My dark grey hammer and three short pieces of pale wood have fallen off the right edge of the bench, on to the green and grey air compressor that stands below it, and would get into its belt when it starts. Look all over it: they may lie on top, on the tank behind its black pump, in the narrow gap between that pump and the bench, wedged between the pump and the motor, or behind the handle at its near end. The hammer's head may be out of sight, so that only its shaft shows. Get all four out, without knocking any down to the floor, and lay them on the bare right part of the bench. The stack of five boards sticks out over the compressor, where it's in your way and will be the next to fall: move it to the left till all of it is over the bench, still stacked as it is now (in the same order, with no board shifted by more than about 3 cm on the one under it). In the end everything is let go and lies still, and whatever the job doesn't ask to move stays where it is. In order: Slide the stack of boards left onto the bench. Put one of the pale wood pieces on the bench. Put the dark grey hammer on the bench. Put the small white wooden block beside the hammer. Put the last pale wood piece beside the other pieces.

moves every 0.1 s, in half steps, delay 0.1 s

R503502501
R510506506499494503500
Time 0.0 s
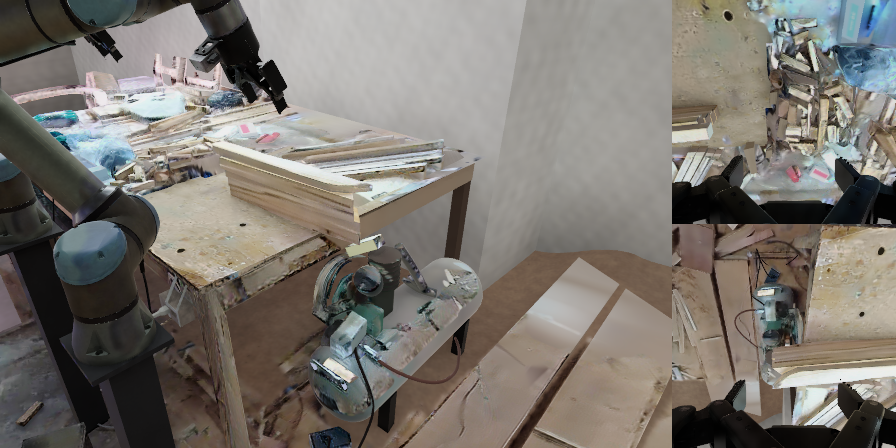C529 R468563482531589533429499570088 L338560612534587535430498571088

R522514511500486504500
R536520517501478506500
R547528520502472508500
R558536524503466510500
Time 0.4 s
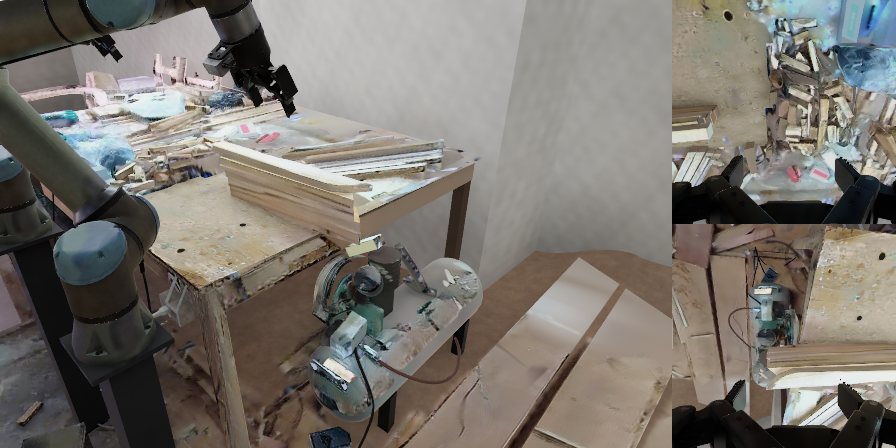C529 R472566484526590536422497563088 L338560612534587535430498571088

R565546529504460512500
R571556532507456512500
R578566536511454512500
R581576538515452510500
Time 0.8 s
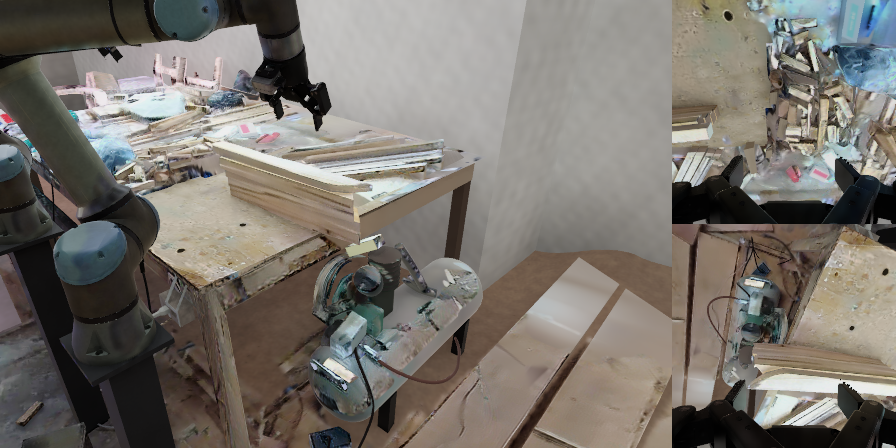C529 R484575489509590543410489541088 L338560612534587535430498571088

R586584538518450508500
R586594538521450509500
R584604539525452509500
R580614539529454507500
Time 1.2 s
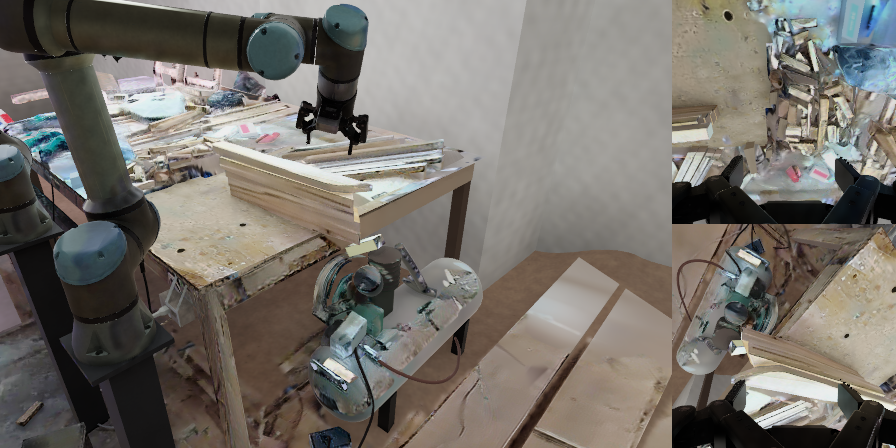C529 R499591496488584553402480509088 L338560612534587535430498571088

R576622537531456504500
R571628535535460502500
R563634534535464502500
R556636534537468501500
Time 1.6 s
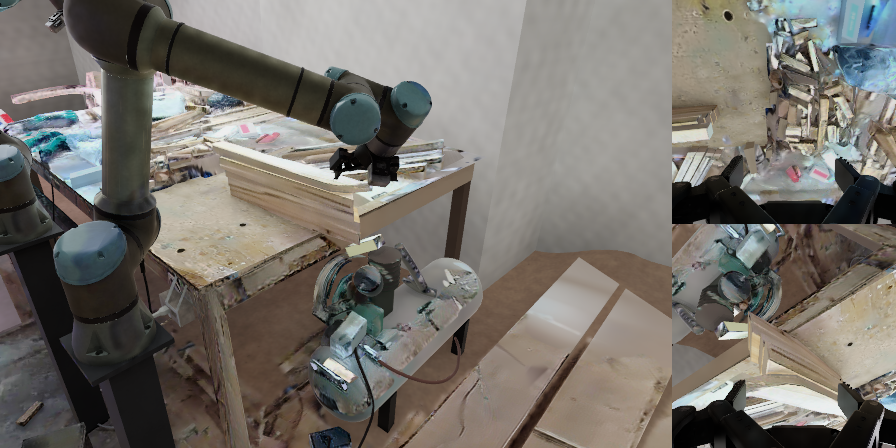C529 R513613503470572563405479479088 L338560612534587535430498571088

R548634531536472499500
R540632529535478497500
R531626524532482497500
R523618522529486496500
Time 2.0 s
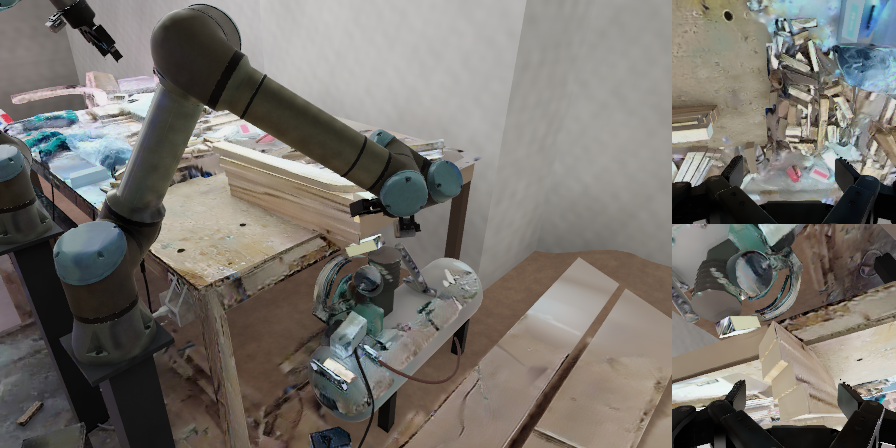C529 R521638509459557571410487459088 L338560612534587535430498571088

R517606518528488497500
R513592516523492497500
R509576513519494497500
R506556508512496498500
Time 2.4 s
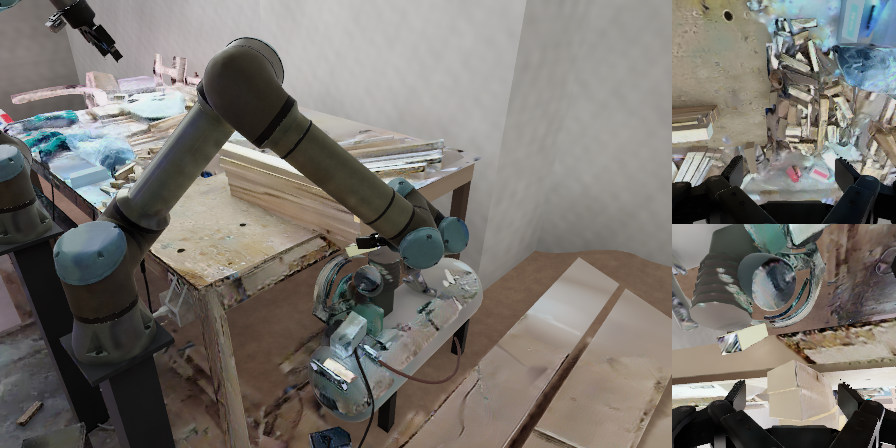C529 R524656512455545577413496451088 L338560612534587535430498571088

R505534504508498498500
R503514501
R501504502
hold
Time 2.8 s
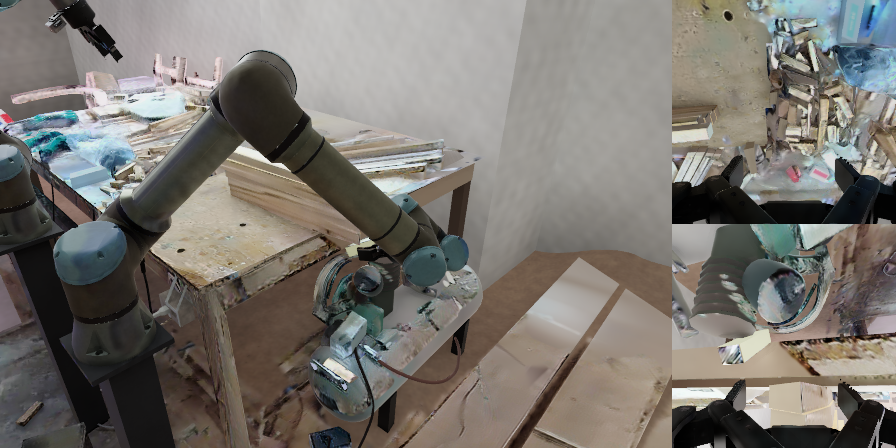C529 R525662513454542578414500450088 L338560612534587535430498571088

hold
hold
R490502507500500500460
R482502517500500500460
R475500522500500500460
